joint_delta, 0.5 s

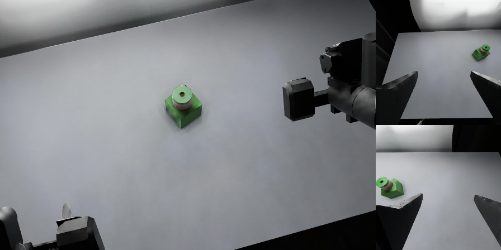R joints 1 98 83 -30 0 1, 480 -244 201, 71 1 -71, 0 -100 -1, 86. L joints -1 69 73 -45 0 1, 345 247 280, 75 -1 -66, -2 -100 -1, 86. Camera 242 61 744, 36 -10 -93, -25 -97 0

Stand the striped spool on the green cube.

done
